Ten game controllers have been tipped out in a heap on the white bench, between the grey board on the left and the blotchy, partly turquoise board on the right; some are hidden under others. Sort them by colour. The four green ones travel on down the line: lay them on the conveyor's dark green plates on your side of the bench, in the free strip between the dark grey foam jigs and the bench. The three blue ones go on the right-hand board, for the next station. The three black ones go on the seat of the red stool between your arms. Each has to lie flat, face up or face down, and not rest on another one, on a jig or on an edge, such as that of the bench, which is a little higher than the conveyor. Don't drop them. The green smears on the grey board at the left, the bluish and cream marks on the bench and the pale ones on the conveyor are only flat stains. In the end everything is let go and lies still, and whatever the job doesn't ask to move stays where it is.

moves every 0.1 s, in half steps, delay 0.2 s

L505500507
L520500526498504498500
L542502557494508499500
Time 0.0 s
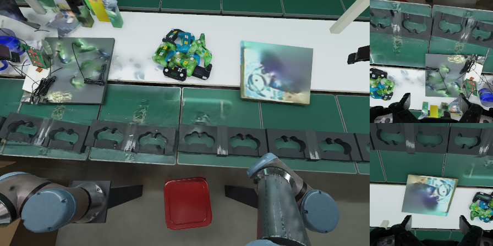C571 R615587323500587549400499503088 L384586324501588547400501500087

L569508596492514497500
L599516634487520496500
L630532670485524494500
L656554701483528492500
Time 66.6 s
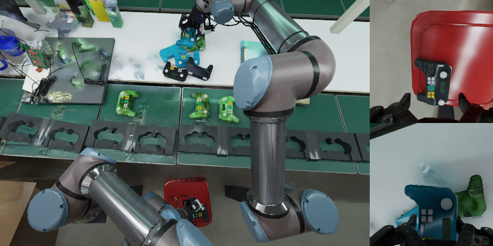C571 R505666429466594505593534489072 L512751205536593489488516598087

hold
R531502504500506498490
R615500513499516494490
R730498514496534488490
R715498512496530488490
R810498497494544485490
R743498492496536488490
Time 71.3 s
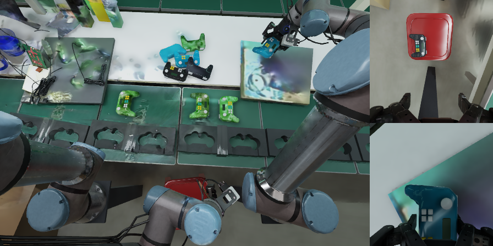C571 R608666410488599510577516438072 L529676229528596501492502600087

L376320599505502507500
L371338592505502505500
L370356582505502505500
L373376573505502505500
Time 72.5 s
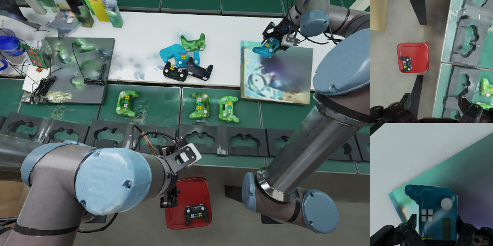C571 R608666410488599510577516438072 L493630254522597505495496600087

L498498500
L498498500
L503496504
L513490510502502502500
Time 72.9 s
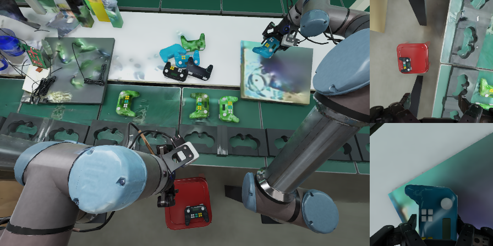C571 R608666410488599510577516438072 L492629255522597505495496600087

L529480520503502506500
L551470536505504509500
L572460555506506513500
L595454574508508517500
L614454598509508521500
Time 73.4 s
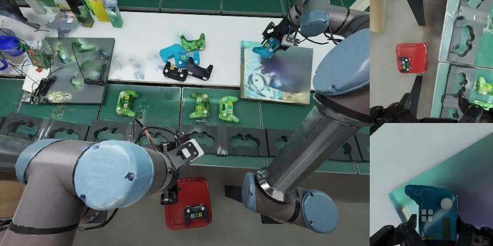C571 R608666410488599510577516438072 L495627257520598506496495600087

L629458622507510523500
L641468649507510525500
L647482678504512528500
L649500706502514530500
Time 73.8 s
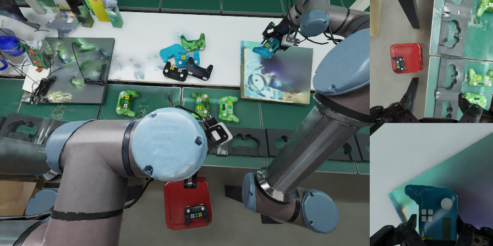C571 R608666410488599510577516438072 L507621267513599508500492600087

L611508667501510524500
L605526686499512526500
L594546707496512527500
L588570740494512529500
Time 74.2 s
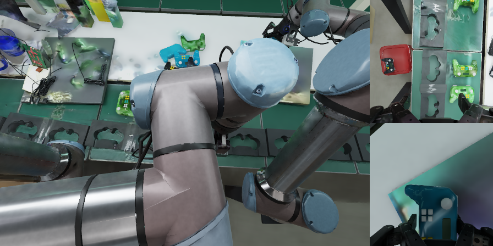C571 R608666410488599510577516438072 L523619286503600509505491599087

L565562699493510523500
L551582717491510523500
L533600730487510524500
L519586685490508517500
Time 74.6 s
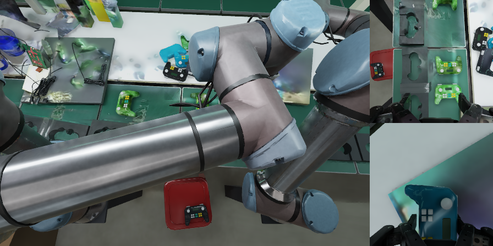C571 R608666410488599510577516438072 L535624313492599507512493599087

L503604703487510520500
L486620712484510518500
L468638726482510518500
L467614680486508516500
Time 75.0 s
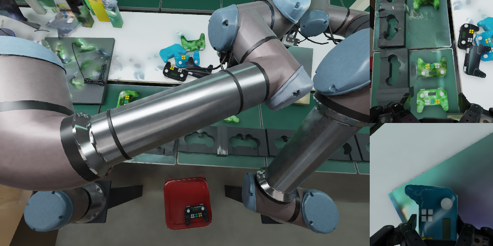C571 R608666410488599510577516438072 L538635338484599503516499599087

L453620676486508514500
L441622663486508514500
L432624658483508512500
L428620645485506510500
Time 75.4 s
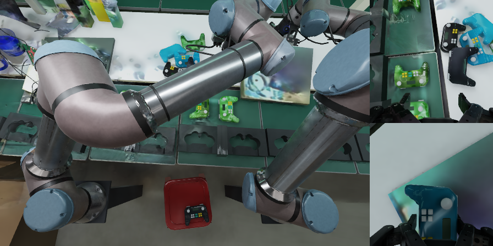C571 R608666410488599510577516438072 L534649361477597498519507598087

L435604620487506508500
L447580588489504506500
L465554555493502505500
L480534531
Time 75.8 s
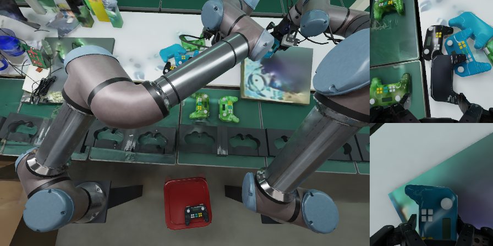C571 R608666410488599510577516438072 L526662379473596493521514597087

L490522515
L495514507
L497510504
L498508502
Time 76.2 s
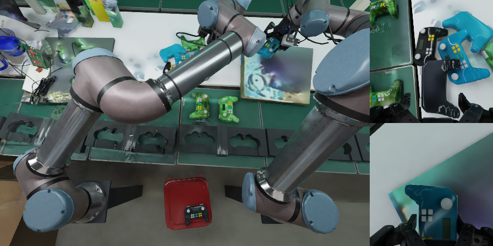C571 R608666410488599510577516438072 L523667384472595490522516596087

L498506502
L500504500
hold
hold
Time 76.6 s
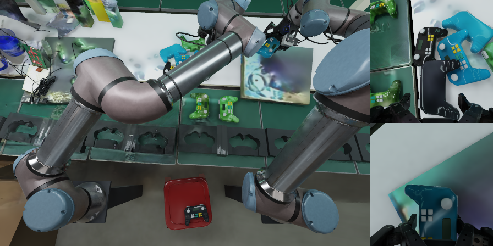C571 R608666410488599510577516438072 L523668384471595490522516596087

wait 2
R500512500 L502502500
R498524502 L502506500500500498500
R498536502 L502508500
R496546503500500498490 L502512498
R496542503 L502508498499500496500
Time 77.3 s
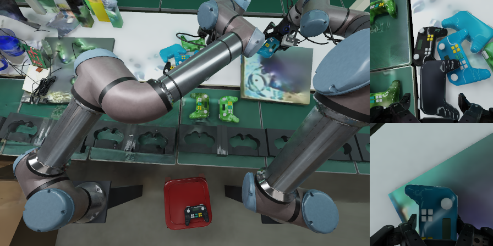C571 R608666410488599510577516438072 L523668384471595490522516596087

R496538501 L498516498
R496536501 L494522497
R496534501 L490530497
R496534501 L487536496
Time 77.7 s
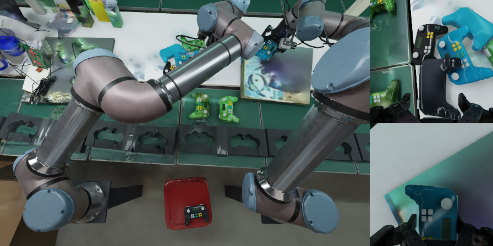C571 R608671411489599511577515438072 L523670384472595490522517596087

R496532501 L487538496
R496530501 L487538496
R496532501 L487538496
R496534501 L487538496
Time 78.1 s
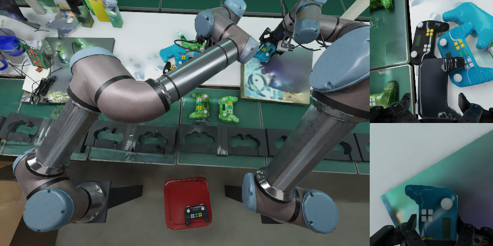C571 R608674411489599511577515438072 L522675384472596490522516596087

R496536501 L485540496
R498532498 L487534496
R498526498 L492524497
R498518498 L494512499
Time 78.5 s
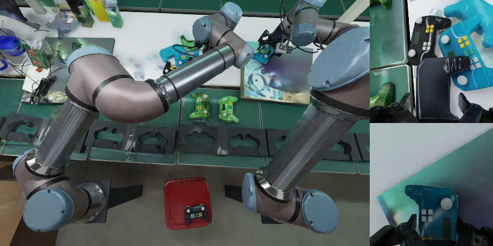C571 R608678411489599511577515438072 L520680383472596490522516596087

R498512498 L496504501
R498508498
R498506498500500500516 L500496500500500500460
R498506500500500500516 L500496500500500500460
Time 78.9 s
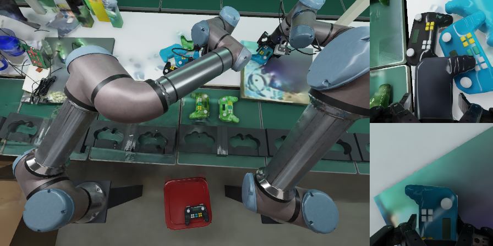C571 R608680411489599511577515438072 L520683383473596490522516596087

R498504500500500500516 L500496500500500500460
R498502500500500500516
R500500500500500500516 L500496500500500500460
L500498500500500500460
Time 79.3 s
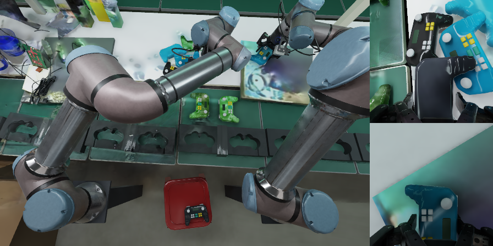C571 R607680411489599511577515438079 L519683383472596490522517596075

L502498502500500500460
L502500502500500500460
L502500502
hold
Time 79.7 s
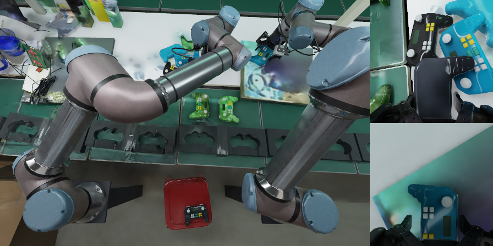C571 R607680411489599511577515438088 L519682383473596490522516596072

L500504498
L498506498
L498506498
R502488500 L498496498
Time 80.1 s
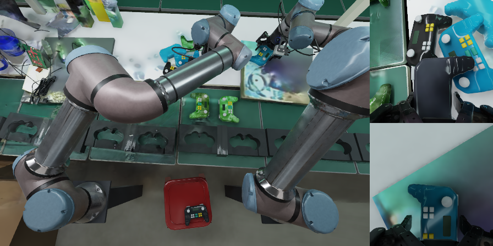C571 R607680411489599511577515438088 L520682383473596490522516596072

R502476498 L498488498
R504464497 L500480500
R504454499 L500472500
R504448499 L502464502
R504450499 L502464502
R504450499 L502460502
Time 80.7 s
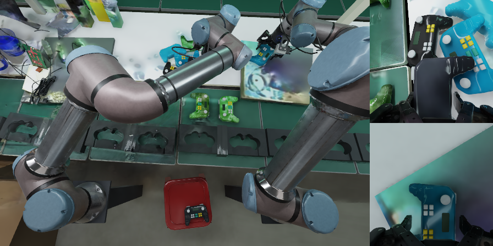C571 R608677410489599510577515438088 L519681383472595489522517596072

R502450500 L502458502
R502448500 L500458502
R502446502 L500456500
R502446502 L500456500
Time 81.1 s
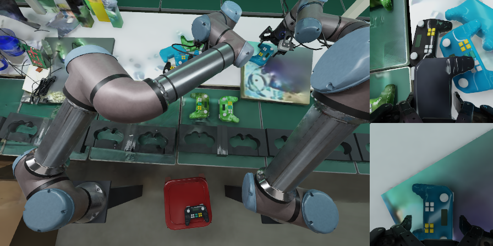C571 R608672410489599510577515438088 L519678383472595489522517596072

R502450502 L502458502
R502462502 L502466502
R500474502 L502474502
R500484502 L502482502
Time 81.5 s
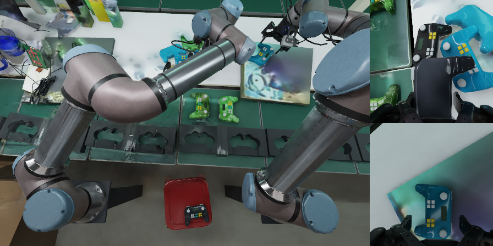C571 R608666410489599510577515438088 L519674383472595489522517596072

R500490502 L502486502
R500494502 L500488502
L500490500
L500492500
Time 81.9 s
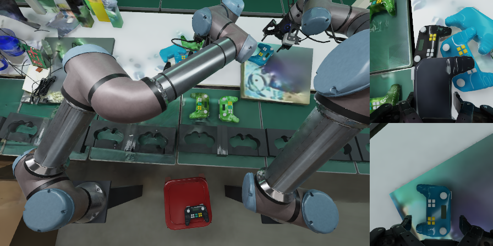C571 R608664410489599510577515438088 L519672383472595489522517596072

L500496500
hold
hold
L500504500
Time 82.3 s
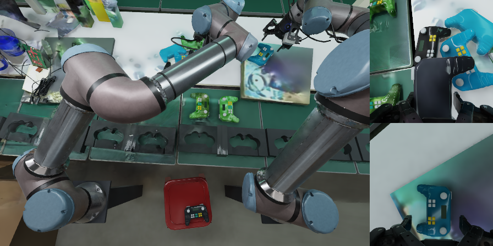C571 R608663410489599511577515438088 L520671383473596490522516596072

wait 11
L503494492500502500490
L514476470500506498490
L530448436500512498490
L550414390501520494490
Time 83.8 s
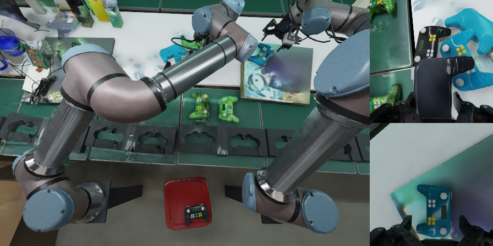C571 R608664410489599511577515438088 L519671383472596490522517596072

L562382342501528492490
L563358294501536490490
L550382328501530492490
L539372295501534492490
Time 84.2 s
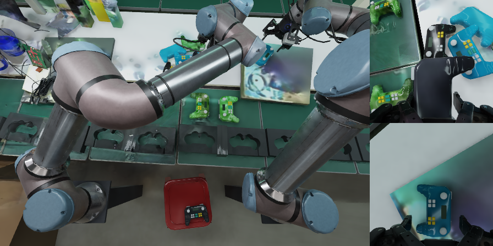C571 R608664410489599511577515438088 L524663372473596492529516594072

L523364265501540490490
L515392306501532492490
L496382273501538490490
L470384246500544488490
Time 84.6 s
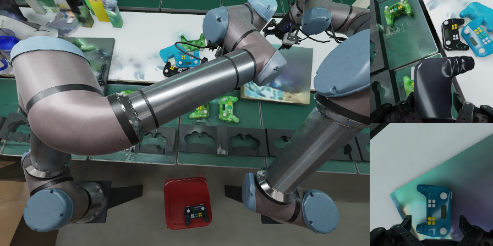C571 R608664410489599511577515438088 L530647347476597496543515589072

L468408292501536490490
L443408268498542488490
L415418255498546488490
L426440304499538490490
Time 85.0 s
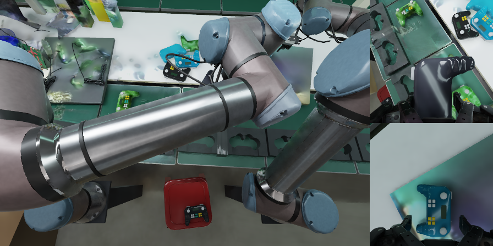C571 R608664410489599511577515438088 L528634320479598499557512581072

L400448293499542490490
L376464295498546488490
L353478290496550488490
L377488337497540490490
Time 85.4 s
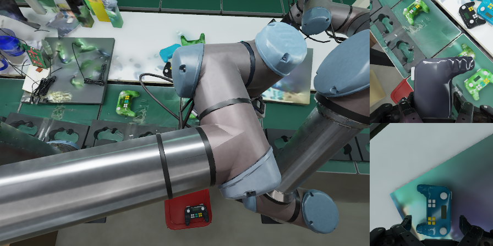C571 R608664410489599511577515438088 L519626294484599502571510570072

L369504350497540490490
L367516368497538490490
L365528379497538490490
L371534394497536492490
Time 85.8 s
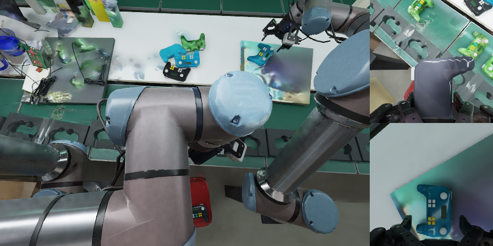C571 R608664410489599511577515438088 L505623274488599503581508557072

L390536416497530492490
L417530440497522494490
L447522463497514496490
L469514478500508498490
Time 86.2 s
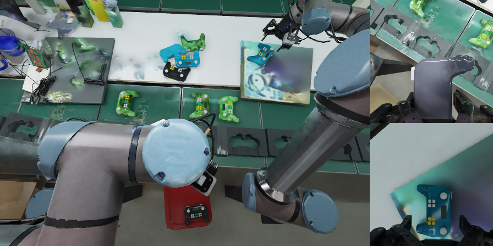C571 R608664410489599511577515438088 L488627259492600503590505543072

L484508488
L491504493
L496502497
hold
